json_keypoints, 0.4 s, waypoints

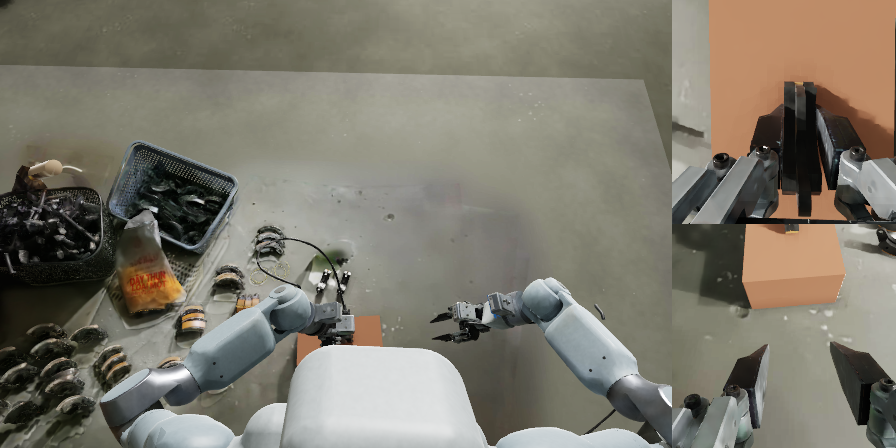R 357 -200 148, -4 70 -71, 100 6 0, 42. L 346 26 84, 3 -42 -91, -100 -6 -1, 19. Camera -1 30 1442, 45 2 -89, 3 -100 -1
{"right": {"points": [362.3, -283.9, 233.5, 326.3, -201.9, 148.0, 388.0, -197.9, 148.1]}, "left": {"points": [342.5, 76.7, 192.2, 326.8, 24.8, 83.4, 365.7, 27.1, 83.7]}}

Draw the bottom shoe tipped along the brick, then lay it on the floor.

{"right": {"points": [362.4, -283.9, 233.7, 326.3, -201.8, 148.2, 388.1, -197.8, 148.3]}, "left": {"points": [340.6, 117.2, 190.7, 333.9, 66.8, 81.5, 353.8, 68.1, 81.5]}}
